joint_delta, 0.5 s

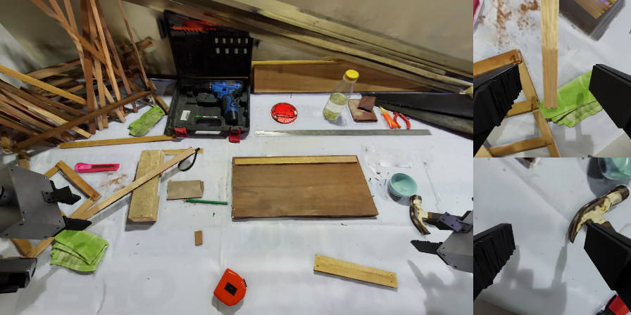R joints 124 -46 -66 -114 68 138 -1, 336 -454 71, 21 2 -98, 61 -78 12, 72. L joints 39 63 -92 -110 -65 137 -7, 381 425 90, 10 -12 -99, -78 -62 -1, 72. Camera 243 21 611, 50 1 -87, 1 -100 0

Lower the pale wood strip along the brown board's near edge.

L554501493495535467544472
